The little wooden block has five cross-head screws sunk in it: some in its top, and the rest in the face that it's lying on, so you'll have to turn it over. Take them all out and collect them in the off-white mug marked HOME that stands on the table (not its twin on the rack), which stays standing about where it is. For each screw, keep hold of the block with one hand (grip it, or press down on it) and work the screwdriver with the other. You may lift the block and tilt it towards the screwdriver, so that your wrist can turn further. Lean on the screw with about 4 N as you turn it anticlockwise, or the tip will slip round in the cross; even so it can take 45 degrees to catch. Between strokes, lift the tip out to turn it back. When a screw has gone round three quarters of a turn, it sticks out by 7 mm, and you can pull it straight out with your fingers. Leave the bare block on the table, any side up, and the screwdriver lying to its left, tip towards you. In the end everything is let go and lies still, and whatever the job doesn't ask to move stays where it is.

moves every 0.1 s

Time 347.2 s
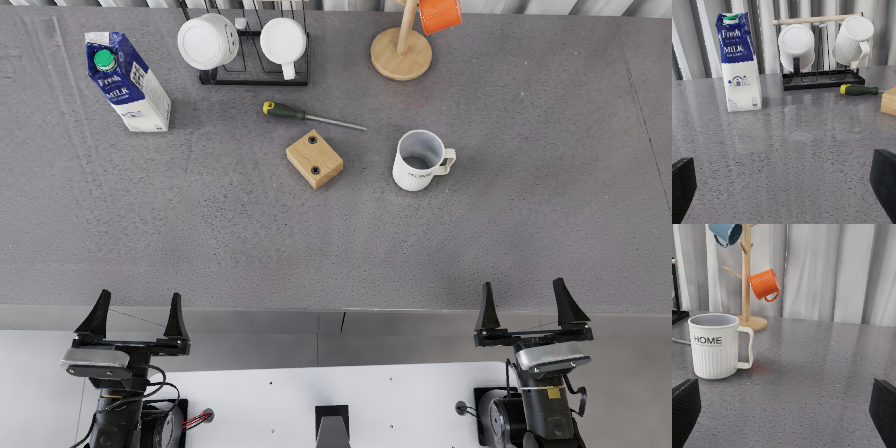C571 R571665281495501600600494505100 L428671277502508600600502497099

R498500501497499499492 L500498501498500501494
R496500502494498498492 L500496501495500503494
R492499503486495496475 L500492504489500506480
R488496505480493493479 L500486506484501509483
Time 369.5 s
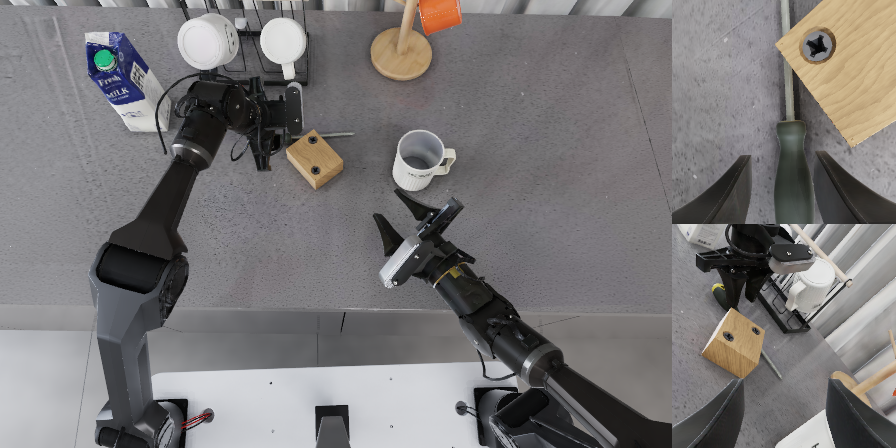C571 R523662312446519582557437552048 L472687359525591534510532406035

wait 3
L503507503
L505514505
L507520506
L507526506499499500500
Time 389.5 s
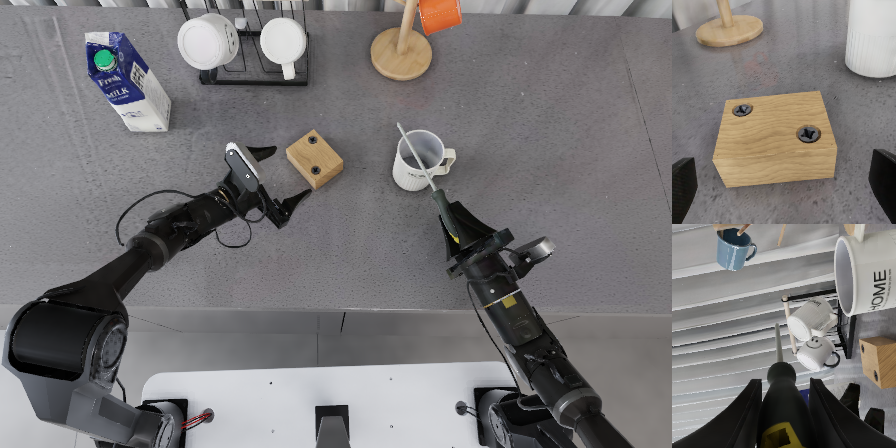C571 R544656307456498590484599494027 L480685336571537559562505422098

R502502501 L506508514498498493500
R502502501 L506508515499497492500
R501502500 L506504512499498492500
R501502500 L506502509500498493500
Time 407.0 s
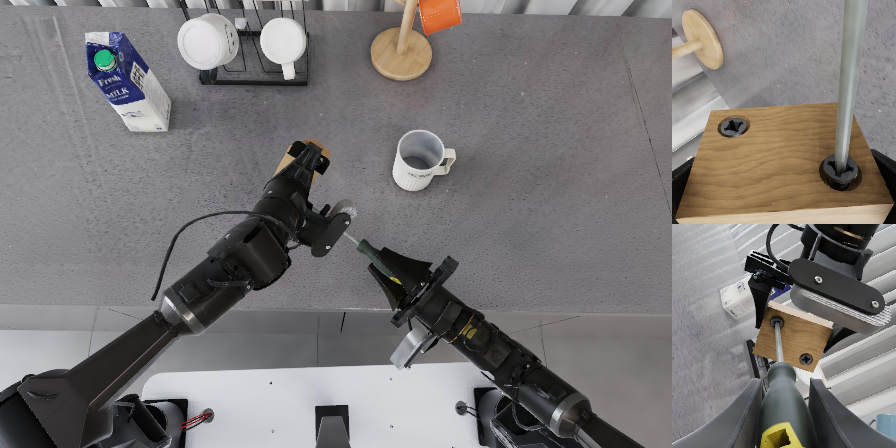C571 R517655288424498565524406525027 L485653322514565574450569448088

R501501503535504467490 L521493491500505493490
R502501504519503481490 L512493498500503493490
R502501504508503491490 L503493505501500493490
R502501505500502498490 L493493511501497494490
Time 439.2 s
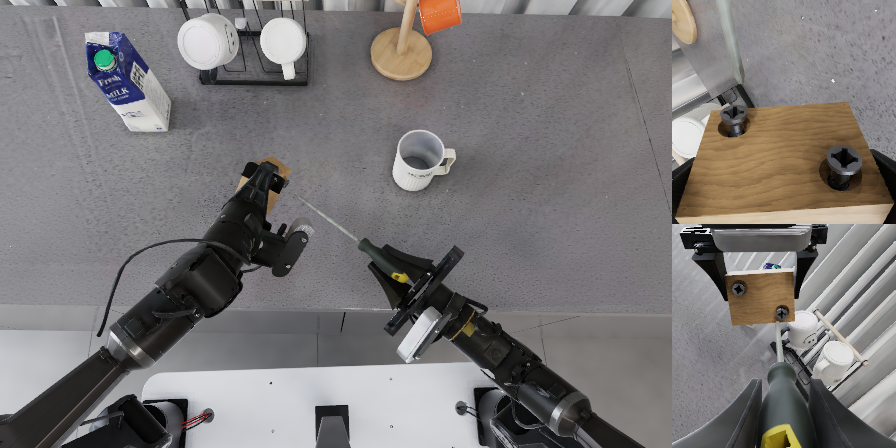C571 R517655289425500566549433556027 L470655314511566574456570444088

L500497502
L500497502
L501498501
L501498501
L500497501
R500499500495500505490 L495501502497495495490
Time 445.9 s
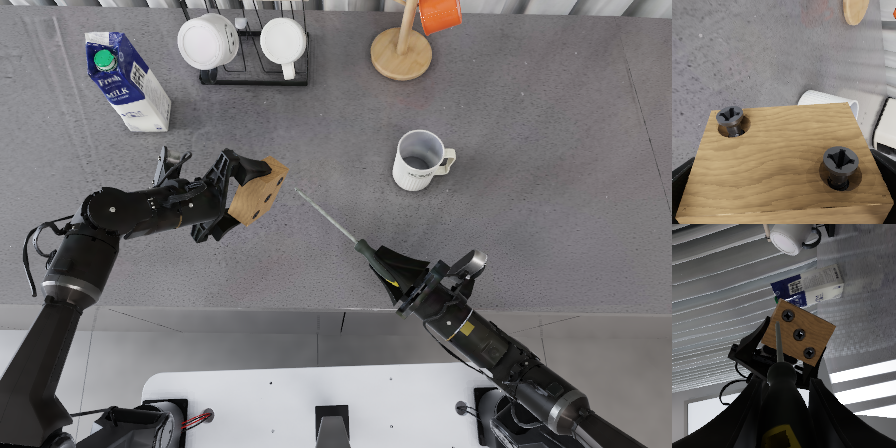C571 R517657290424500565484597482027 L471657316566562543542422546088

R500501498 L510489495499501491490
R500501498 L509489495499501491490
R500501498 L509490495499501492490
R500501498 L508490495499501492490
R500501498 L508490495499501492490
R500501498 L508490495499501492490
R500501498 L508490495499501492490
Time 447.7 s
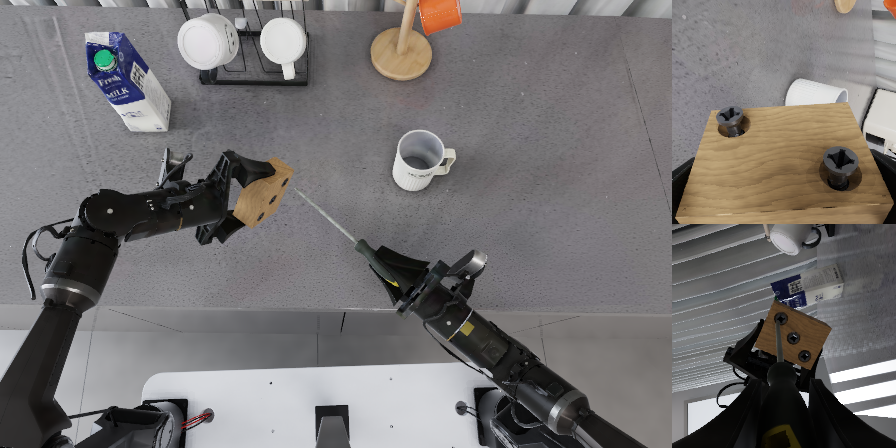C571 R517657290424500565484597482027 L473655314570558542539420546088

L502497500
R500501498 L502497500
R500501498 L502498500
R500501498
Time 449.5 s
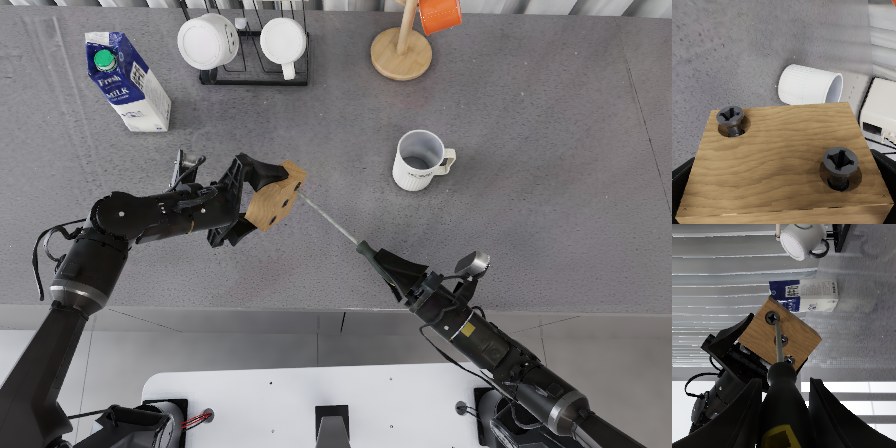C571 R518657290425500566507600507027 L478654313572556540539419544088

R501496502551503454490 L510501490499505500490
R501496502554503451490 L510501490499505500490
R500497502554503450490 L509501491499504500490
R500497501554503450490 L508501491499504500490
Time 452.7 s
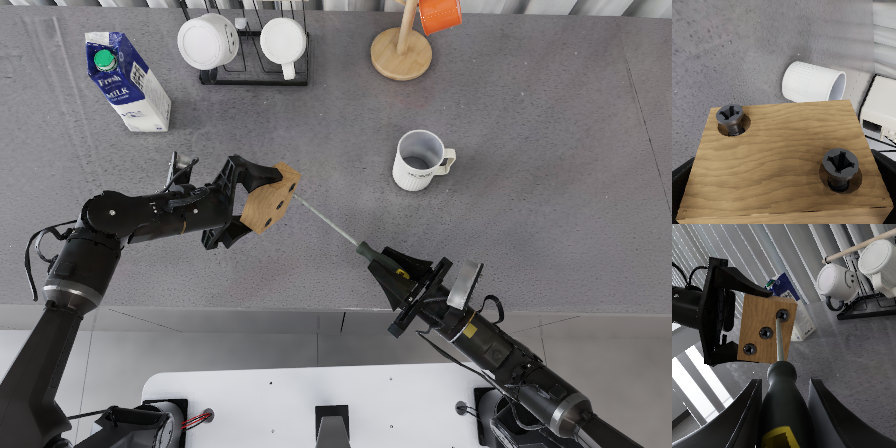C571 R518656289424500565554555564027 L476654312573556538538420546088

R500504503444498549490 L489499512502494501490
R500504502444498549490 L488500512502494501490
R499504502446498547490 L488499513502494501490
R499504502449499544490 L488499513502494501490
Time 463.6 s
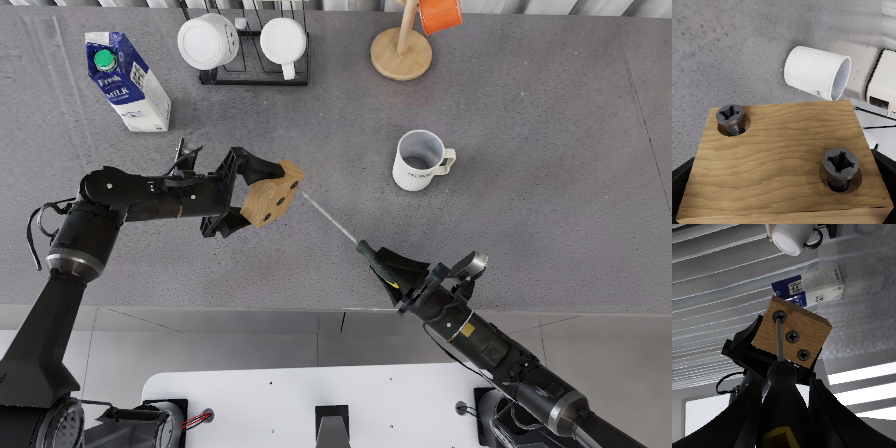C571 R517657289424499565485598484027 L476655314578556527542420542088

L505498496501502500490
L506499495500503500490
L513499491500505500490
L519499487500507500490
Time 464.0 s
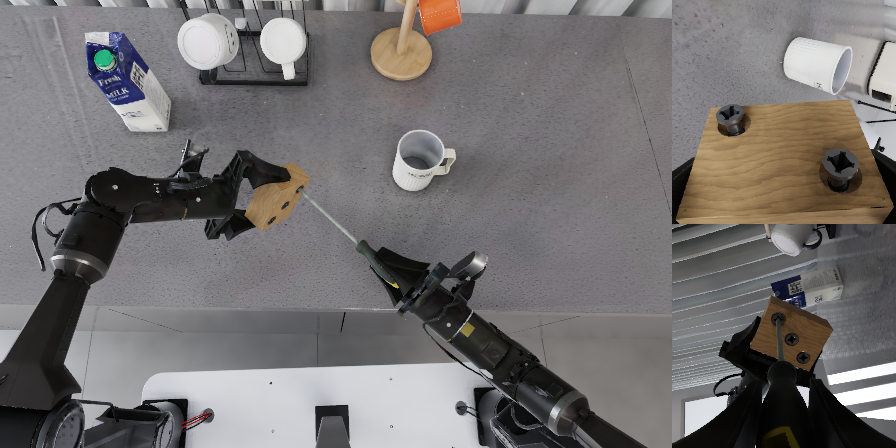C571 R518657289425500566485598484027 L478655313579556526543420541088

L516499489500506500490
L513499489500506500490
R499499499510499491490 L511499488499506500490
R499499499519500483490 L511499488498506500490
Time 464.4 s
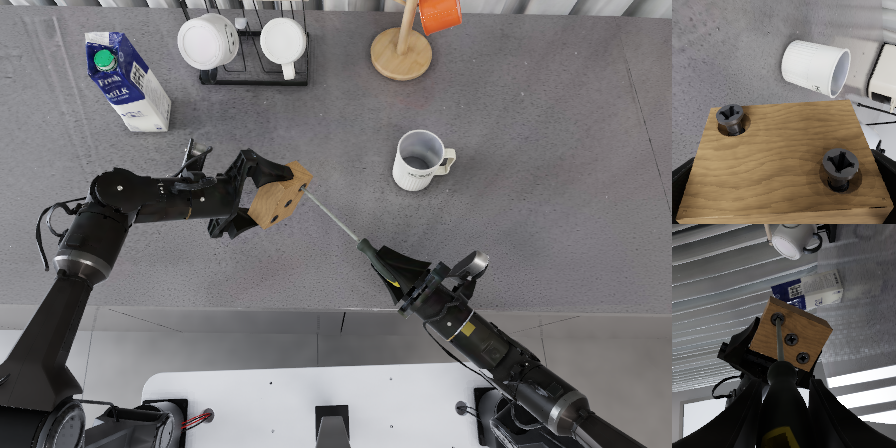C571 R518657290425500566488598487027 L479655313578556527543419540088

R500499499535501468490 L511499488498506499490
R500499500546501458490 L511499488498506499490
R500498500553501451490 L510499488499506499490
R499498499555501449490 L510499488499506499490
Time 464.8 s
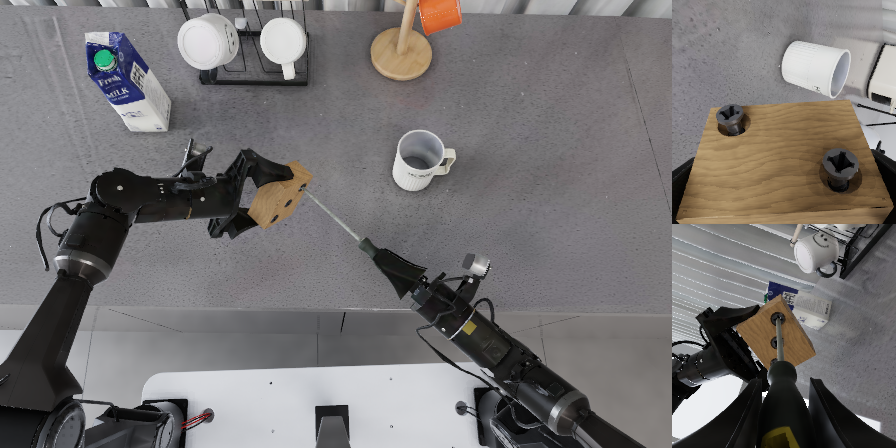C571 R519657290426501567530589533027 L479655313578556527543420540088

R499498499556501448490 L510499488499506499490
R498497498556501448490 L510498488499507499490
R498497498556501448490 L510498488499507499490
R497496498556501448490 L510498488499506499490
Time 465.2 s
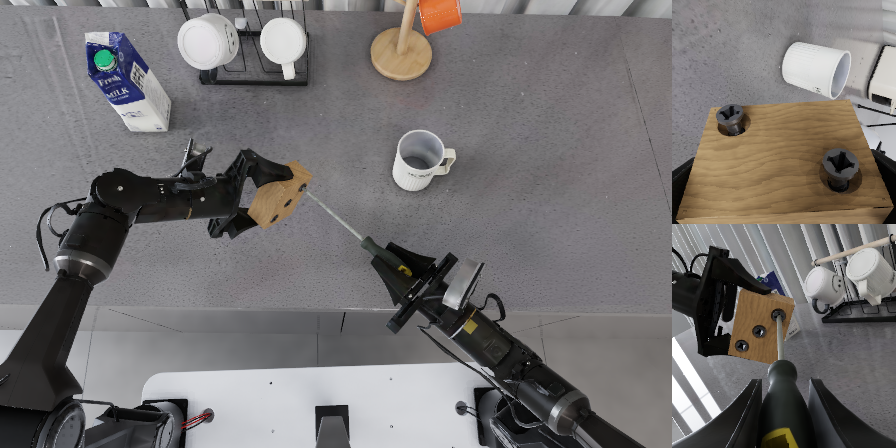C571 R519657291426502568565527571027 L479655314578556528543420540088

R497496497556501449490 L510498488498506499490
R497495497556501449490 L510498488498506499490
R496495497556501449490 L510498488498506499490
R496495496556501449490 L510498488498506499490
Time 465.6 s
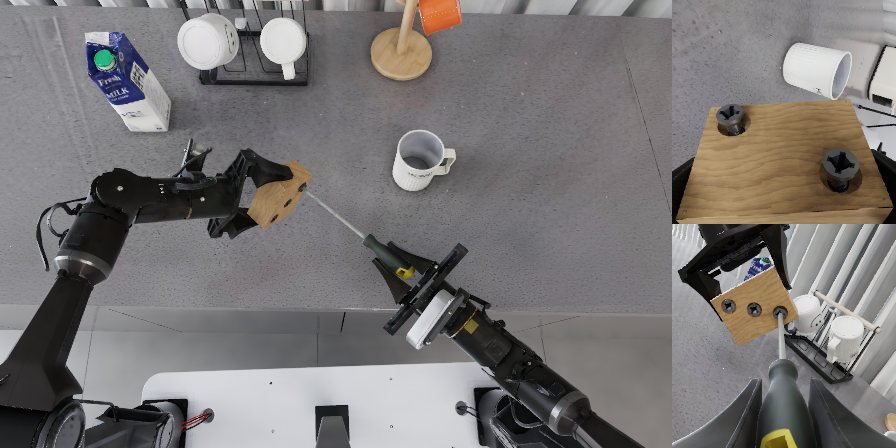C571 R519657291428501569558447562027 L479656314578556528544420541088

R495495496555500449490 L510497488498506499490
R494495495555500449490 L510497488498506499490
R494496495546500457490 L510497488498506499490
R494497495538499464490 L511497488499506499490
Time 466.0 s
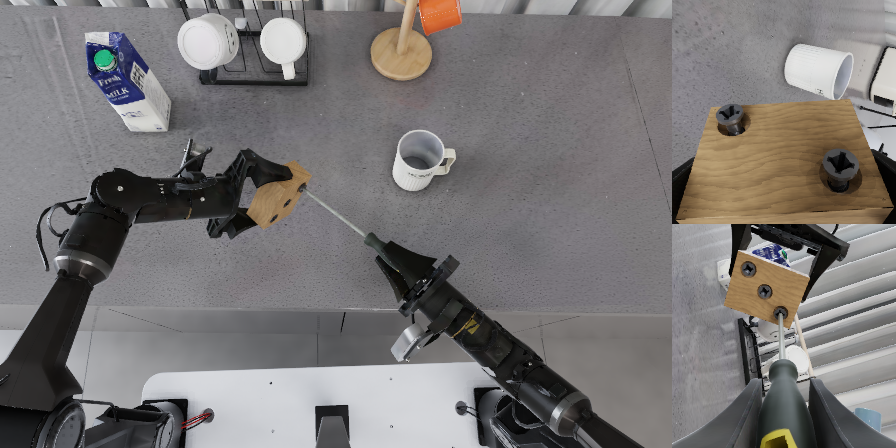C571 R519656291428500569516403517027 L478656314577557528544420541088

R494498495522498479490 L502496494499503498490
R495499496511498490490 L494496499499501498490
R496499497504498496490 L486496504499498498490
R496500497 L479496509499495498490
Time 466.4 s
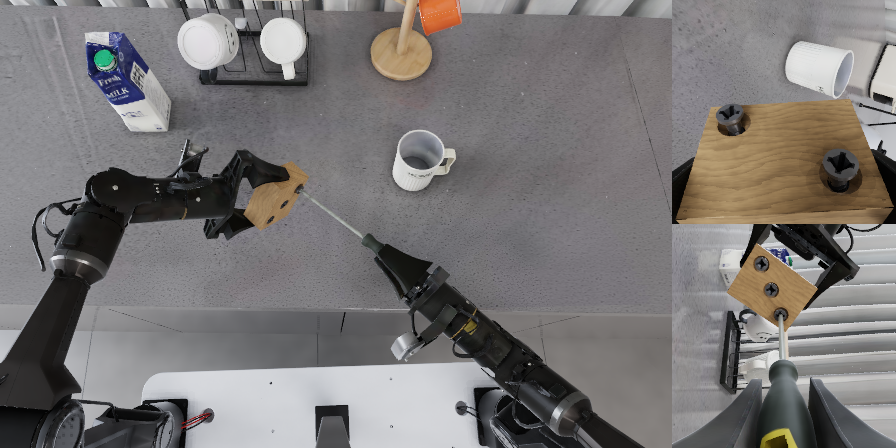C571 R518655290427499568503400502027 L477656313578556526544420541088

R498501498495499504490 L482497510499494499490
R499501499489499509490 L487497509500495499490
R501501501475499522490 L493497507500496500490
R502501502464499533490 L495497506
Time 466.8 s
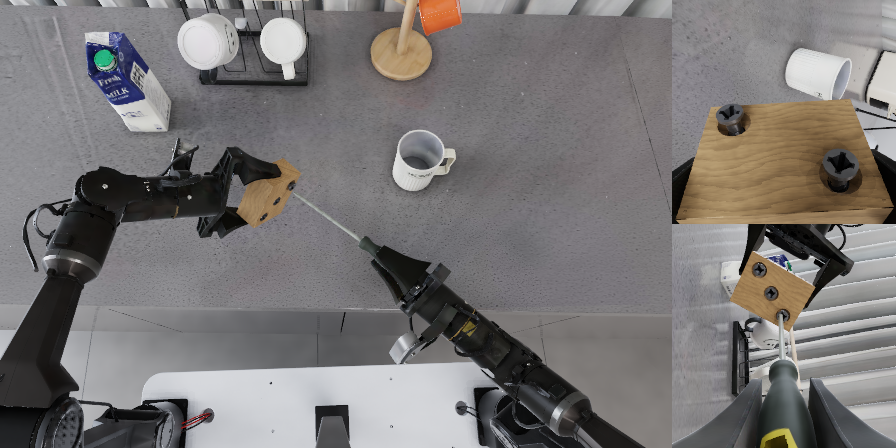C571 R517655289425500567514402516027 L474655314578556528542420543088

R502501502454498542490 L495498505
R502502502449498547490 L496497505501498500490
R502502502446498549490 L496497505
R502503502445498550490 L497498505
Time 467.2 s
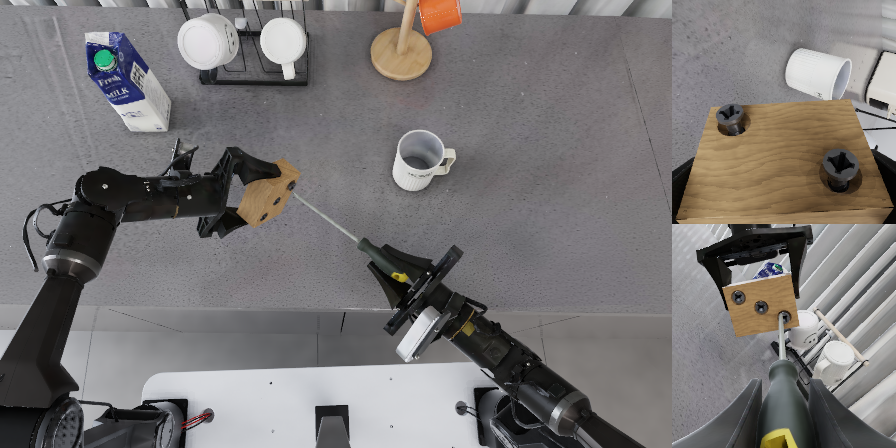C571 R517655289425500566553441561027 L474655314578556528542420543088

R502503502445498550490 L497497505
R502503502444498550490 L497497505
R502503501445498550490 L497497505
R502504501445498550490 L497497505
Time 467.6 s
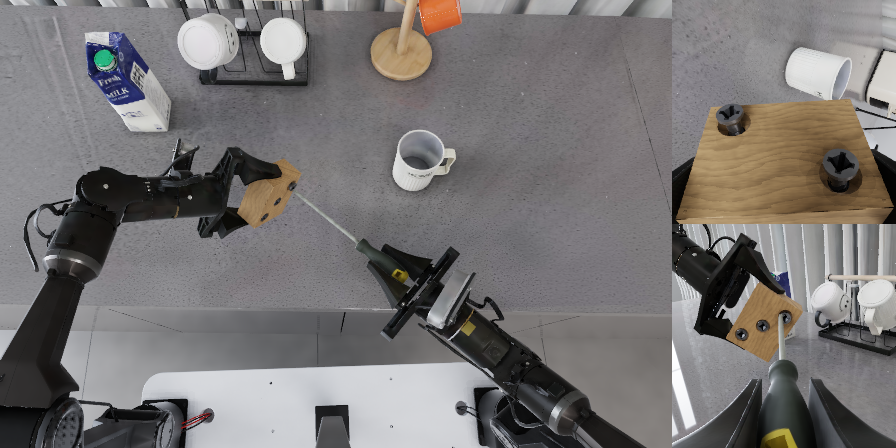C571 R517656289424500565564518575027 L475655314578556528542420543088

R502504501445498549490 L497497505
R501504500445498549490 L497497505
R501504499445498549490 L497497505
R501504499446498548490 L497497505501498500490
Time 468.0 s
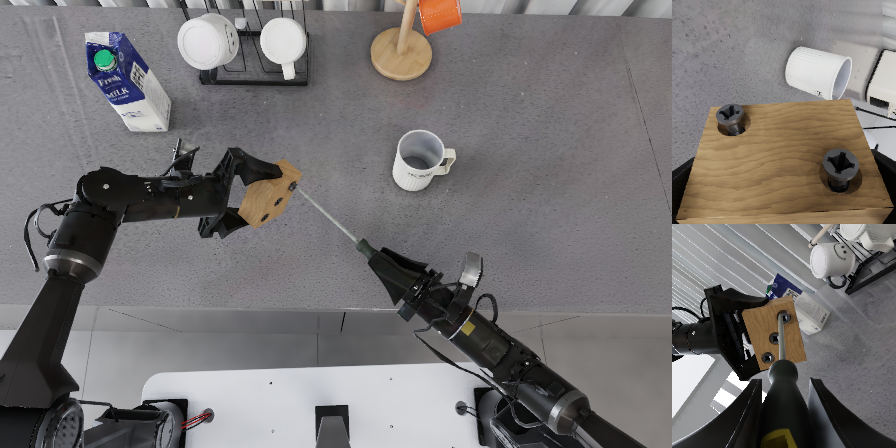C571 R517656290424500565535584541027 L475655314578556528542420543088

R501504499448498546490 L498497505
R501503499451498543490 L498498505
R501503499463499533490 L498498505
R501503499473499524490 L498498505
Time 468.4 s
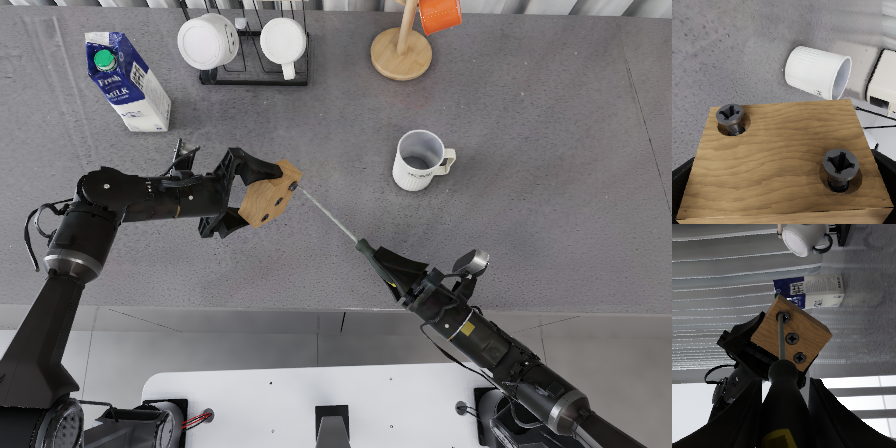C571 R517656289424499565493600494027 L475655314578556527542420543088

R501503499485500512490 L498498505
R501503499492500506490 L497498505
R501503499497500502490 L497498505
R502502500 L497498505
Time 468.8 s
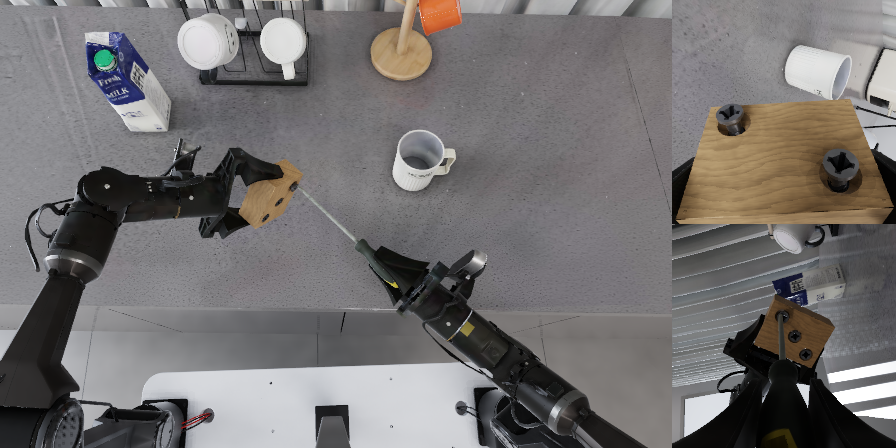C571 R517656289424499565486598485027 L475655314578556527542420542088

R502502500 L497498505
R501502499 L497498505
R501502499 L497498505
R501502499 L497498505
R501503499 L497498505
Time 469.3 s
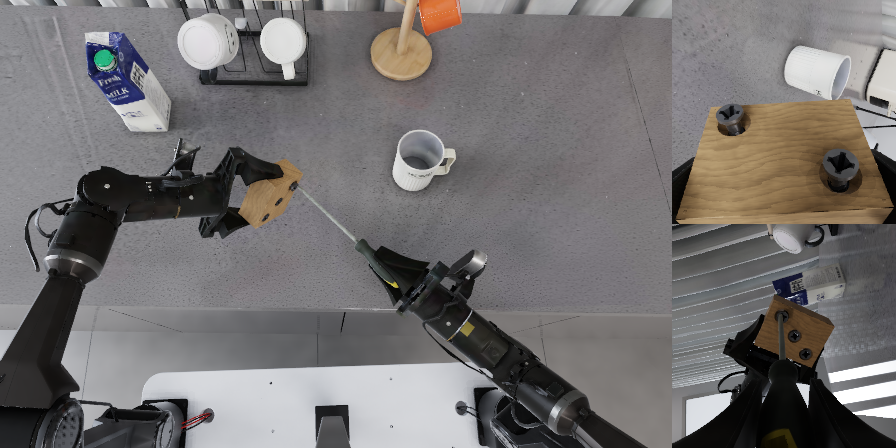C571 R517656289424499565485598484027 L475655314578556528542420542088

R502502499 L497498504
R502502499 L498499503
R501503499 L498500503
R501502499 L497500502
R501502499 L498500502
R502502499 L498500502
R501502499 L498500502
R501503499 L497500502
R501502499 L498500502
R502502500 L498500502
R502503500 L498500502
R501502499 L497500504
R501502499 L497500505
R501502499 L498501505
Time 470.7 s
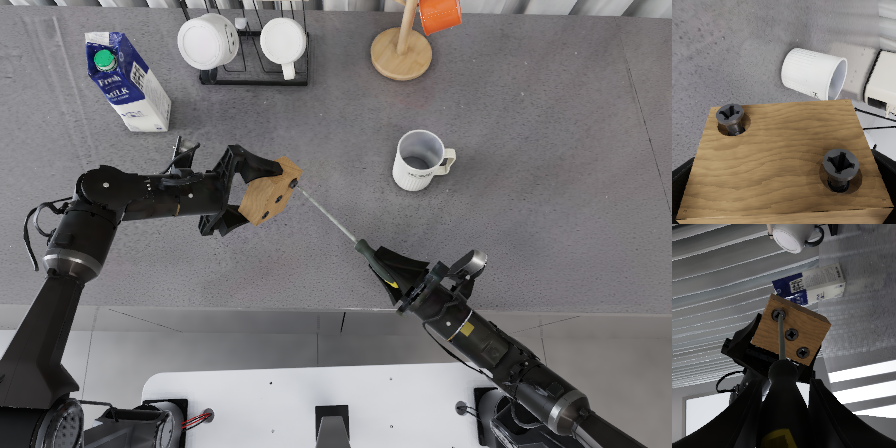C571 R517656289424499565485598484027 L475654315578555528542419542088

R501502499 L498502505
R502502499 L498503505
R502502500 L498504504
R501502499 L498504504
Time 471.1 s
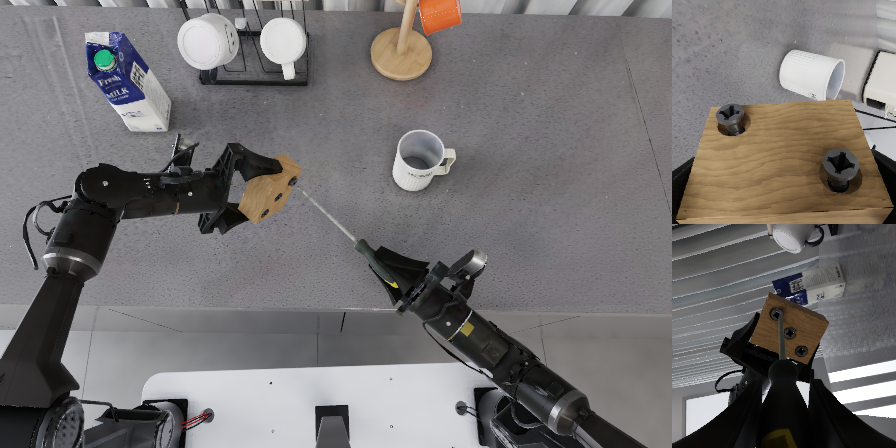C571 R517656289424499565485598484027 L475654315578555529542419541088

R501502499 L499504503
R501502499 L499504503
R502502500 L499504503
R502502500 L499504503
R501502499 L499504503
R501502499 L499504503
R501502499 L499503502
R502502500 L499503502
R502502500 L499502501
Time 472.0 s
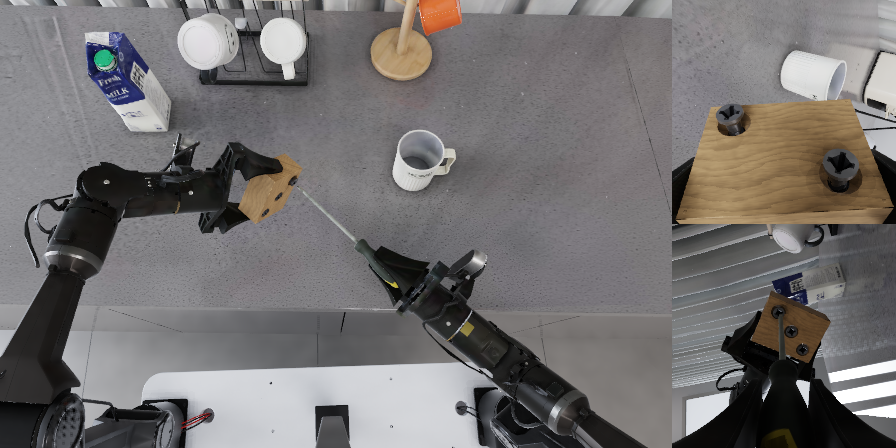C571 R517656289424499565485598484027 L475654316578555529542419542088

R501502499 L499501501
R501502499
R501502499
R502502500 L499501501
R502502500 L499501501
R501502499
R501502499
R501502499
R501502499
R501502499 L499501500
R501502500
hold
L499501499
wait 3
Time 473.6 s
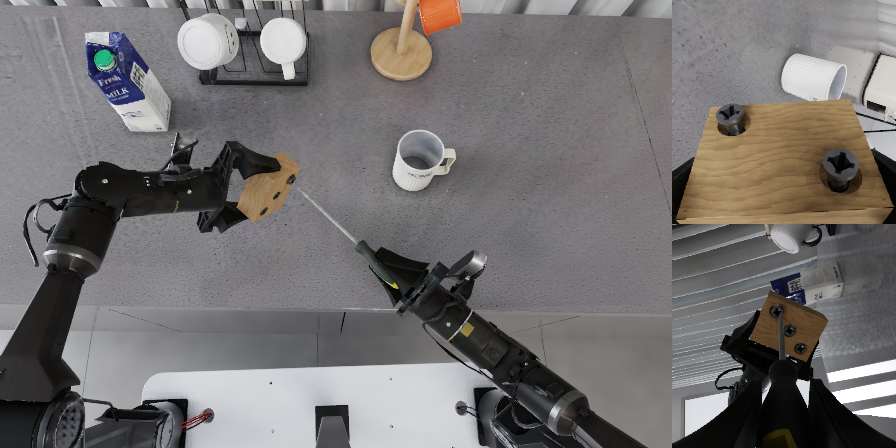C571 R517657289424500565486598484027 L474655316578555529541420543088

hold
hold
hold
hold
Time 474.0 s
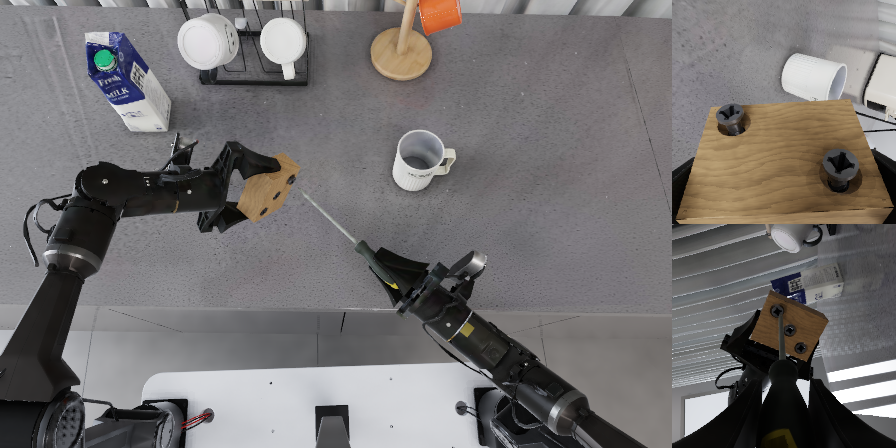C571 R517657289424499565486598484027 L474655316578556529542420542088

L500502499499500500490
L501502498
L501503498
L501503498498500500490
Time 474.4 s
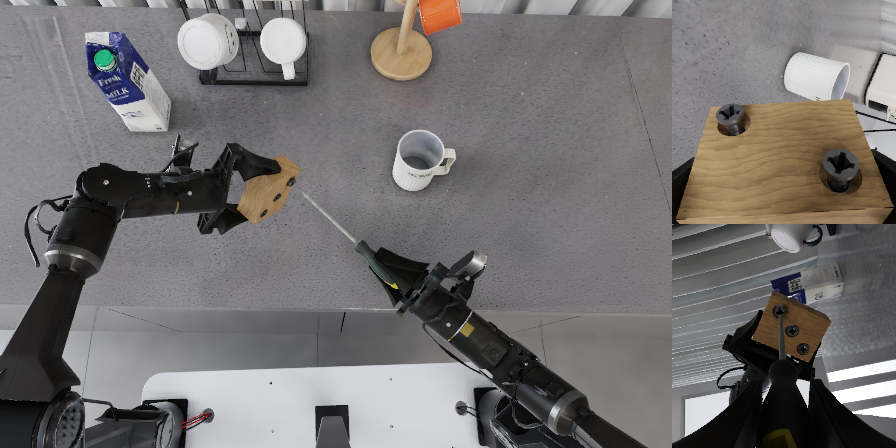C571 R517657289424499565486598484027 L474656316578556528542420543088

L501501498
hold
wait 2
L503500498500501500490
L505499496
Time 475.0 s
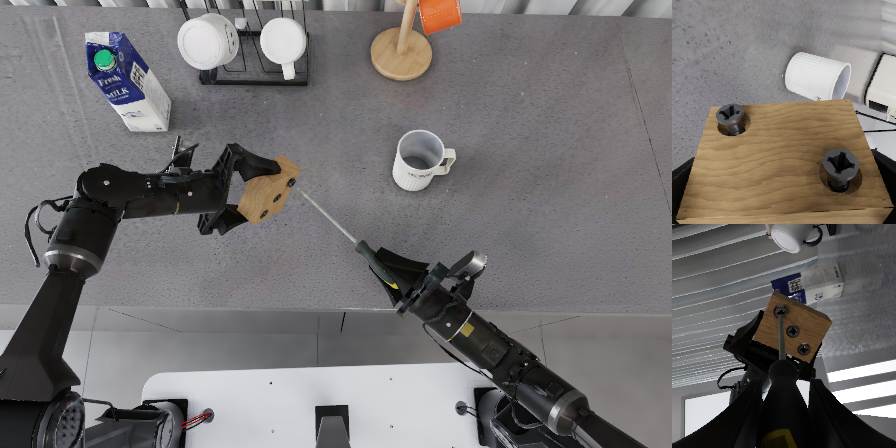C571 R517657289424499565486598484027 L474656316578556528541420544088

L507499495500502500490
L509500494500503500490
L516499489500506500490
L522500484500508500490
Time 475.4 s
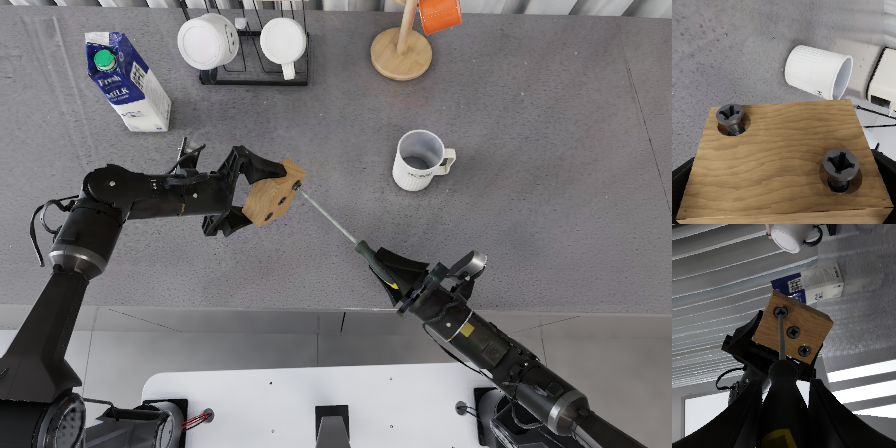C571 R517657289424499565485598484027 L477656314579556526543420542088

L519499487500507500490
L512499491500505500490
R499500499509500491490 L510499489499505500490
R499500499517501484490 L510499489499505500490
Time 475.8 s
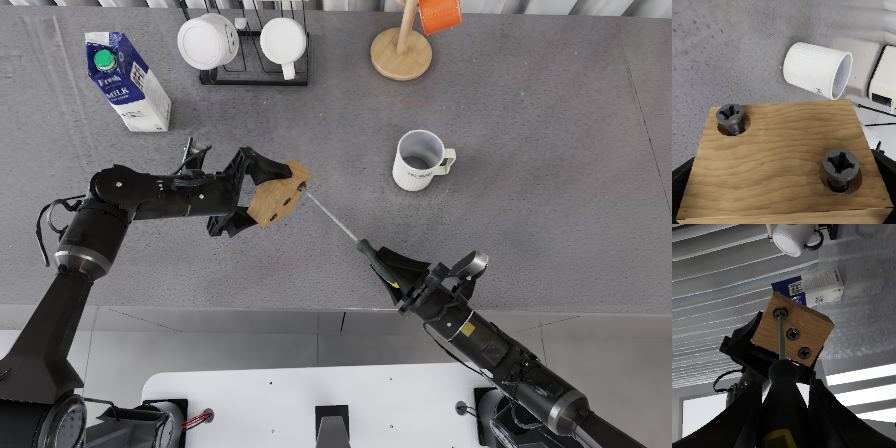C571 R518657289424499566489599488027 L478656314578556526543420542088

R500500500532501470490 L510499489499505500490
R500500500542502460490 L510499489499505499490
R500500501549502454490 L509499489499505499490
R500499501552502451490 L509499489499505500490
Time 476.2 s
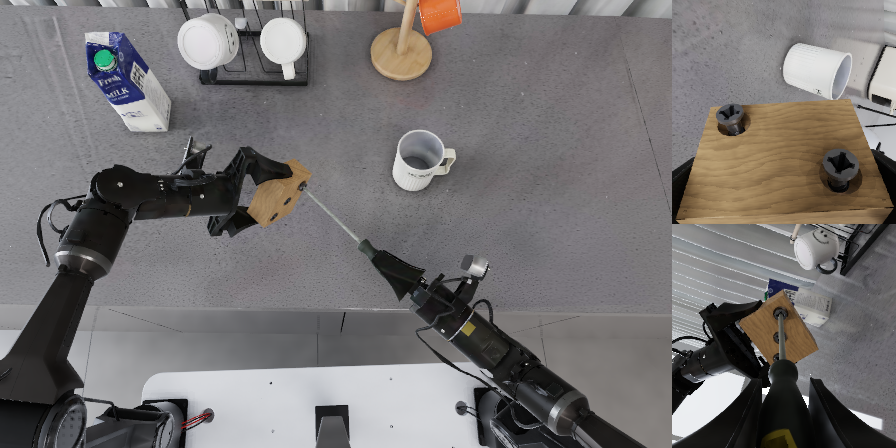C571 R518658290425501566529590532027 L478656314578556527543420542088

R500499500552501451490 L509499489499506500490
R500498500552501451490 L509499489499506499490
R499497500553501451490 L509499489499506499490
R498497500553501451490 L509499489499506499490
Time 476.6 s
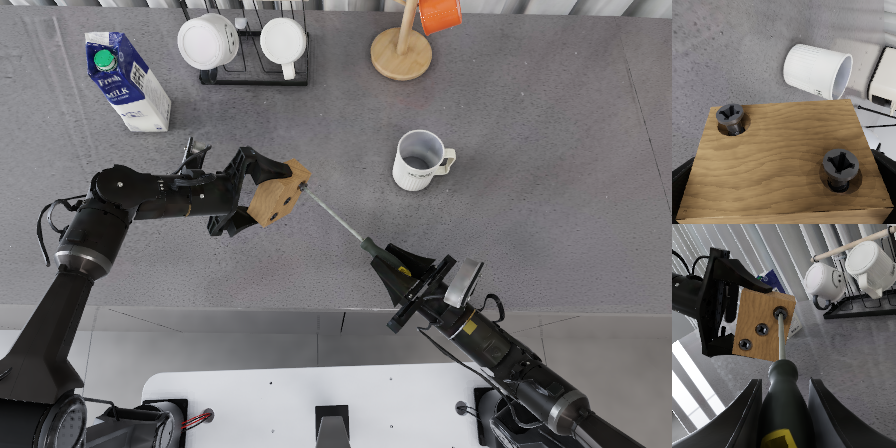C571 R519658291426502567564532569027 L478656315578556527543420542088

R498497499553501451490 L509499489499506500490
R497496499552501451490 L509499488499506500490
R497496498552501451490 L510499488499506499490
R497496498552500451490 L510498489499506499490
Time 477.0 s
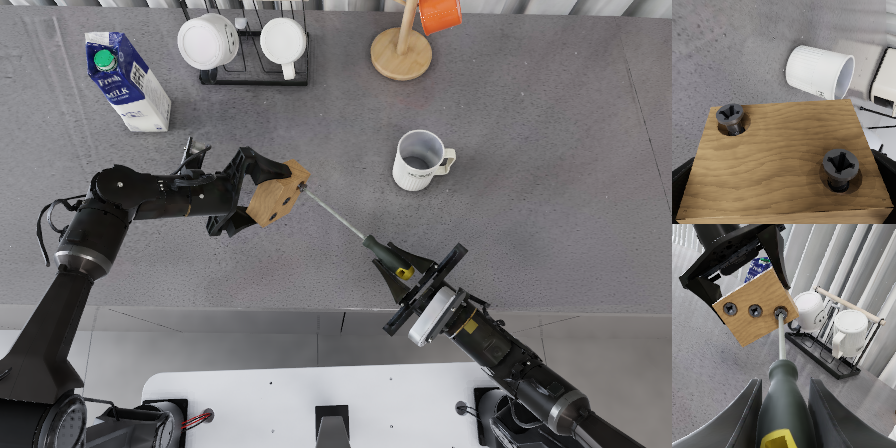C571 R519657291427502569560454565027 L478656315578557527544420542088

R497496498543500459490 L510497489499506499490
R496496498535500467490 L510497488499506498490
R496497497520499481490 L502496494499503498490
R496498497510499491490 L493496499499500498490
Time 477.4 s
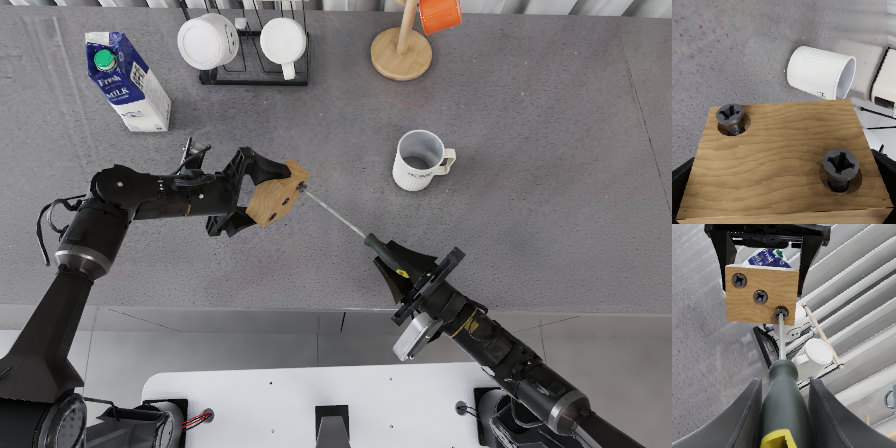C571 R519657291428501569537416540027 L478657315578557527544421542088

R496498497502498498490 L486496504499497498490
R497498498 L480496509500495499490
R499498499494499505490 L486496508501496499490
R500498501489500511490 L494496503
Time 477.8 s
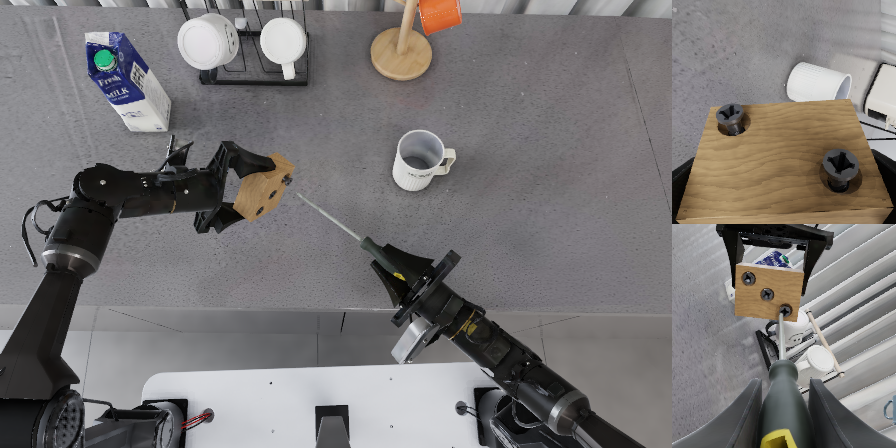C571 R518657290426502567535415540027 L472656317577557531540421545088

R500498501476499523490 L502495502
R500498501466499532490 L505494502502503499490
R500499501456499541490 L508493505502503499490
R500500501451498546490 L511493506502504499490
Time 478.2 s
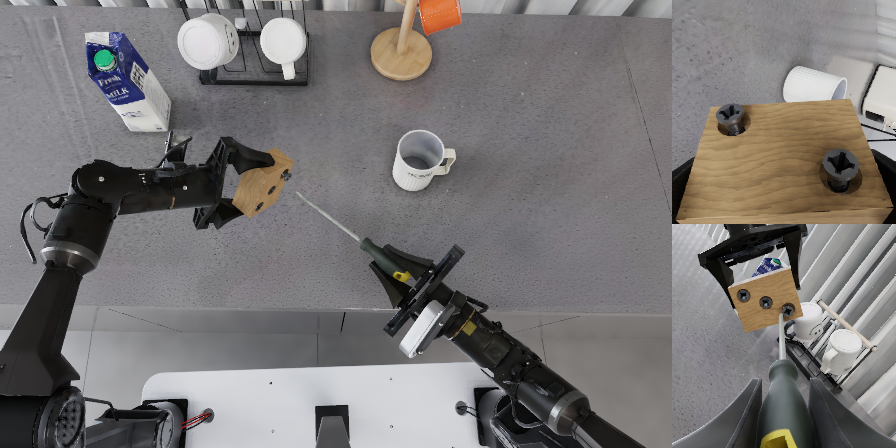C571 R518657290426502567557449565027 L472655319577556531540420544088

R500500501447498548490 L513494505502505499490
R500500501446498549490 L513493503502505499490
R499500500447498549490 L512494502502505499490
R500501500447499549490 L511494501502504500490
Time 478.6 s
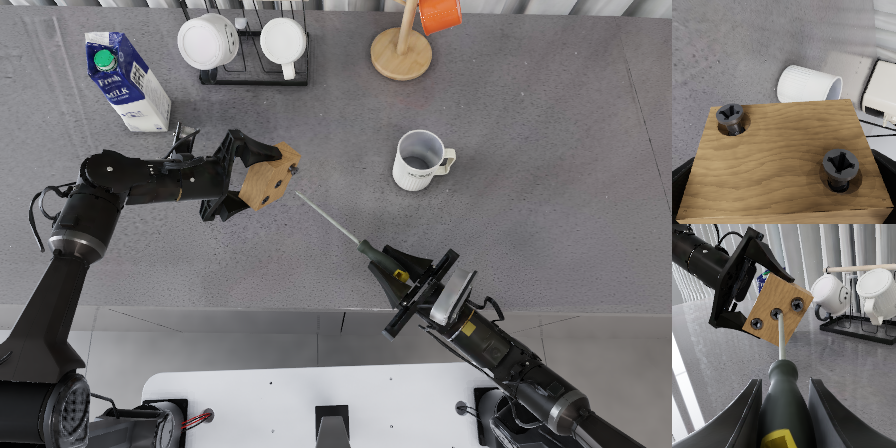C571 R518657289424502565564524573027 L475655321578555530541419542088

R500501500447499549490 L510494500502504500490
R500501500446498549490 L510494499502504499490
R500501500446498548490 L508495499501504499490
R499501499447497548490 L508495499501503500490
